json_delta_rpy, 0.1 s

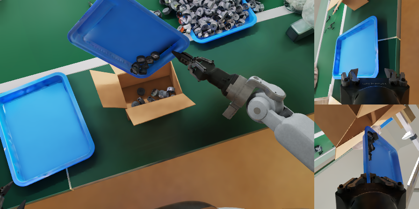R 537 -106 208, 75 66 3, -55 60 59, 9. L 279 419 98, 69 -27 -67, -72 -14 -68, 70. Camera 93 67 993, 36 -9 -93, -26 -97 0

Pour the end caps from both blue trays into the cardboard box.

{"right": {"position": {"x": -5.1, "y": 2.5, "z": 0.4}, "rotation": {"roll": -1.0, "pitch": -2.4, "yaw": 0.3}, "grip": 0.00}, "left": {"grip": 0.69}}
